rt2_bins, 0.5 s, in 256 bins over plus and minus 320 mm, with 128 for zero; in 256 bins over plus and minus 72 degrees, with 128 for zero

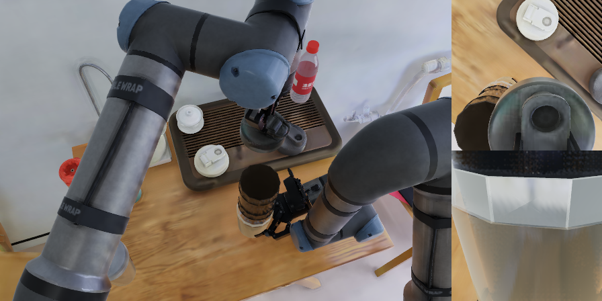R 366 -182 27, 1 94 -34, 100 -1 0, 78. L 444 -218 396, 0 0 -100, 66 -75 0, 34. Camera 70 -12 1007, 47 -16 -87, -32 -95 0

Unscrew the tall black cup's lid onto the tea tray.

0 128 128 128 128 128 128 146 154 117 71 128 129 111 255
